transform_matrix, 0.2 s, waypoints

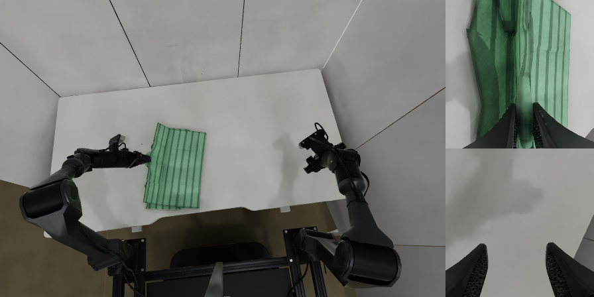R 271 -369 155, 35 -8 -93, 48 -84 25, 49. L 324 243 78, 19 -67 -72, -5 -73 68, 12. Camera 19 -30 983, 34 -2 -94, -6 -100 0
right matrix: 0.805 0.479 0.349 0.271 0.535 -0.841 -0.080 -0.369 0.255 0.251 -0.934 0.155; gripper: 0.049
left matrix: 0.981 -0.052 0.186 0.324 0.089 -0.735 -0.673 0.243 0.171 0.676 -0.716 0.078; gripper: 0.012

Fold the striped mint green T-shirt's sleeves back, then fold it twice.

right matrix: 0.805 0.480 0.348 0.271 0.535 -0.841 -0.080 -0.369 0.254 0.251 -0.934 0.155; gripper: 0.050
left matrix: 0.971 -0.094 0.218 0.333 0.092 -0.699 -0.709 0.245 0.219 0.709 -0.670 0.063; gripper: 0.000
